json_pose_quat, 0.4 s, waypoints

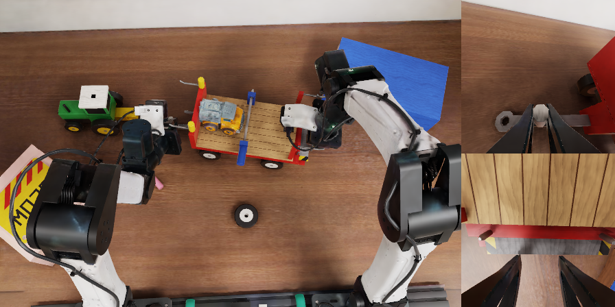R 369 -182 81, 1 11 -99, 98 -18 -1, 41. L 441 153 46, 82 -30 -48, -19 -95 26, 14. Camera 23 28 898, 36 -2 -93, -4 -100 0
{"right": {"position": [0.369, -0.182, 0.081], "rotation": [0.040, -0.767, -0.639, -0.041], "gripper": 0.041}, "left": {"position": [0.441, 0.153, 0.046], "rotation": [0.162, 0.861, -0.022, 0.482], "gripper": 0.014}}

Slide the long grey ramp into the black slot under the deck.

{"right": {"position": [0.376, -0.172, 0.083], "rotation": [0.027, -0.776, -0.630, -0.034], "gripper": 0.040}, "left": {"rotation": [0.163, 0.861, -0.022, 0.482], "gripper": 0.010}}
